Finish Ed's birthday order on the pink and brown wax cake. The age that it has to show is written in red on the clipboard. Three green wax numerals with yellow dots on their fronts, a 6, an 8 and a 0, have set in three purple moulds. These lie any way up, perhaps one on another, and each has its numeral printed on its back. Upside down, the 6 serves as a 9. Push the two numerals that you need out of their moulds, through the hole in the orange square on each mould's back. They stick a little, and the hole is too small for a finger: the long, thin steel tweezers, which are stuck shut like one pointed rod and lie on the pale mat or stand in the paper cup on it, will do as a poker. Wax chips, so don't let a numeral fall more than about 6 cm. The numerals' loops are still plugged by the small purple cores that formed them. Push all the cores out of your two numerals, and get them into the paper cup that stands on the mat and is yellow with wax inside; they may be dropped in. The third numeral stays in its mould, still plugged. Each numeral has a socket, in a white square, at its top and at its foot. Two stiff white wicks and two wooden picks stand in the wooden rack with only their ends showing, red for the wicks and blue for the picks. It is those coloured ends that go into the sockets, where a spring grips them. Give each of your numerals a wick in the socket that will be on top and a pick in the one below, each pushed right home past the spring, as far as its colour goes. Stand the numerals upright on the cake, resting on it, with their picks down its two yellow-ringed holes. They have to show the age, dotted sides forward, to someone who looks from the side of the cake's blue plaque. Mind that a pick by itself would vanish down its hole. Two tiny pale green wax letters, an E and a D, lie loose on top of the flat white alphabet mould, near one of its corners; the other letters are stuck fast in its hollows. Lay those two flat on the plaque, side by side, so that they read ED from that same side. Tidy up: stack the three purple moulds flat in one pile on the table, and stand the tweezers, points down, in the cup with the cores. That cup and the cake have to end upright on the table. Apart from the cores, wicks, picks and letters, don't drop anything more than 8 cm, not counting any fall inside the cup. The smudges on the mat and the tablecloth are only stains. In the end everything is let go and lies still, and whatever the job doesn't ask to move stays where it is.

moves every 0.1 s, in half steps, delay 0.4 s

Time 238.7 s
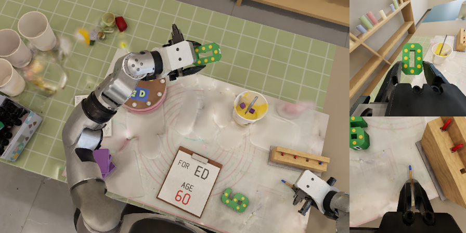C575 R571731265460587530560500580004e569673213 L510683332584545532521527406042e444679288

R432370562534458492497 L466516397429520490490
R427376565539454487497 L471510415441518490490
R423382566542452485497 L478506430451514491490
R419392568548450479497 L486502452466510494490
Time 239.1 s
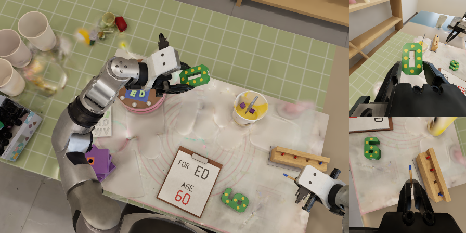C575 R565712271460585533548489587004e569665213 L503687318587548505513488402042e439680285

R418404566550452478497 L491500468479508496490
R413420569557452474497 L494500482490504499490
R412434567560454472497 L497502490495502499490
R412452567565456469497 L499500494
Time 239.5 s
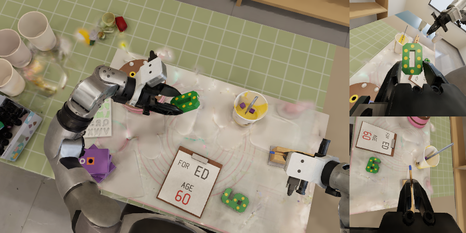C575 R551691283455578543520462590004e570663218 L498689306589543485504459409042e435682283

R411462566570458469497
R418486559571464471497
R425500555570468473497
R442510543560474477497e486546531
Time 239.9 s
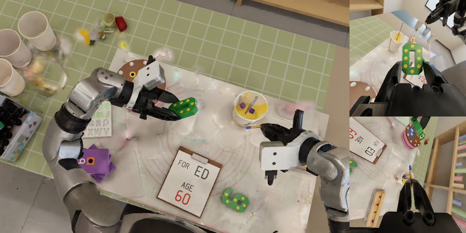C575 R534678297451565558485428568004e570668230 L498689304589542482503456410042e434682282

R453516534549478481497
R473510521534486487497
R485502513525492490497
R491498505513496495497
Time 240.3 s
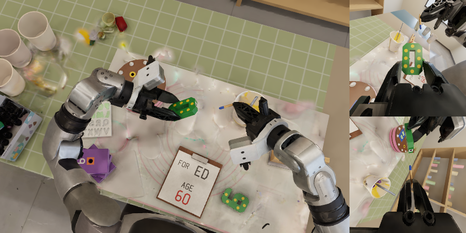C575 R522678305447549569467413536004e569673236 L498689304589541482502455411042e434682282

R492496502508496498497
R495494499
R495494499
R496494498
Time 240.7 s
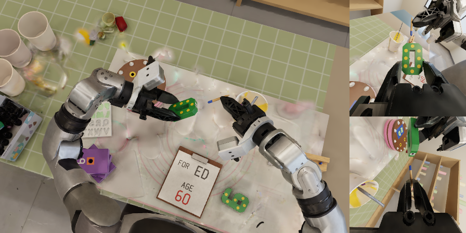C575 R519681308446541573460411521004e567678238 L498689304589541481502455411042e434682282

R497492499
R496492500
R496492500
R496492500
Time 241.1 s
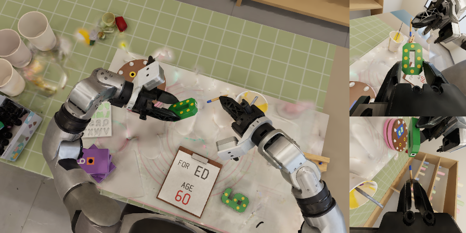C575 R519681308446541573459411520004e567678238 L498689304589541481502455411042e434682282

R495492499
R495492499
R495492499
R495492499
R495492499
R497492499
R497492499
R497492499
R497492499
R497492499
R497492499
R497492499
R498494501
R498494501
R498494501
R498492501
R490496499
R485498497500500500497
R482502497
R489502497
R489500497500500500497
R487502498
R485504497499500503497
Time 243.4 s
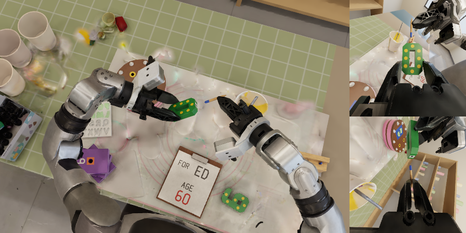C575 R517681307445541573460411520004e567679239 L498689304589541481502455411042e434682282

R486504496
R489504497
R494502497
R496502498
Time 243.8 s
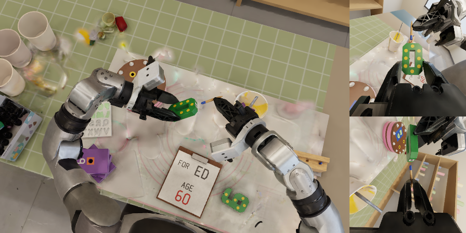C575 R515682307445540573461410520004e566680239 L498689304589541481502455411042e434682282

hold
hold
hold
hold
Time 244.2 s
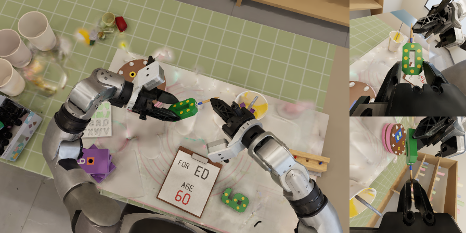C575 R514682307445540573461410520004e566680240 L498689304589541481502455411042e434682282

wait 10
R498498501
R497496499
R497498499
R495496499
R496498500
R496498500
R496498500
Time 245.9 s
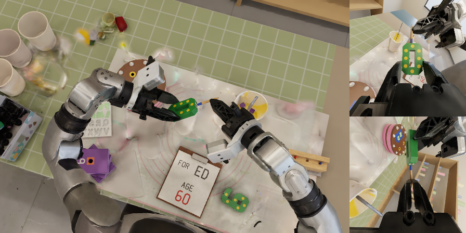C575 R514682306445541573461410521004e566680240 L498689304589541481502455411042e434682282

R496498500
R496498500
R497498499
R492500498
